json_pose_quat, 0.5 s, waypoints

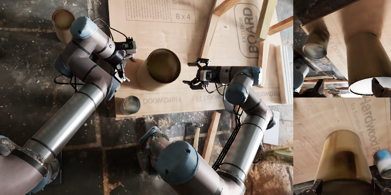R 430 -352 243, 22 60 -77, -94 34 0, 87. L 424 -83 263, -24 -66 -71, 94 -34 0, 88. Camera 185 97 1118, 14 -27 -95, -3 -96 27
{"right": {"position": [0.430, -0.352, 0.243], "rotation": [0.278, -0.538, 0.771, 0.195], "gripper": 0.087}, "left": {"position": [0.424, -0.083, 0.263], "rotation": [0.220, 0.757, 0.531, -0.312], "gripper": 0.088}}

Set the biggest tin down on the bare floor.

{"right": {"position": [0.429, -0.352, 0.243], "gripper": 0.088}, "left": {"position": [0.501, -0.159, 0.244], "rotation": [0.197, 0.769, 0.539, -0.280]}}
